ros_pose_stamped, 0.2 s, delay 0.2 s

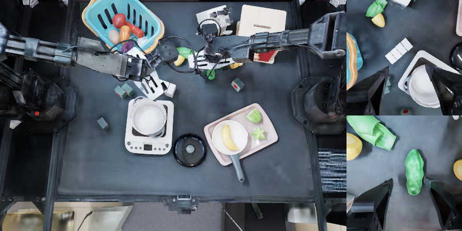R 127 -82 33, 17 4 -99, 14 -99 -2, 52. L 27 87 170, 24 -32 -92, -85 -53 -4, 61. Camera -314 27 1000, 27 1 -96, 1 -100 -1
right_pose: {position: {x: 0.1268, y: -0.0815, z: 0.0325}, orientation: {x: -0.994, y: -0.069, z: -0.085, w: 0.016}}
right_gripper: {position: 0.0525}
left_pose: {position: {x: 0.0268, y: 0.0875, z: 0.1704}, orientation: {x: 0.854, y: -0.478, z: 0.187, w: 0.080}}
left_gripper: {position: 0.0615}

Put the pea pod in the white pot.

right_pose: {position: {x: 0.1276, y: -0.0837, z: 0.0192}, orientation: {x: -0.994, y: -0.070, z: -0.086, w: 0.012}}
right_gripper: {position: 0.0105}
left_pose: {position: {x: 0.0892, y: 0.1289, z: 0.1798}, orientation: {x: 0.896, y: -0.400, z: 0.185, w: 0.056}}
left_gripper: {position: 0.0618}
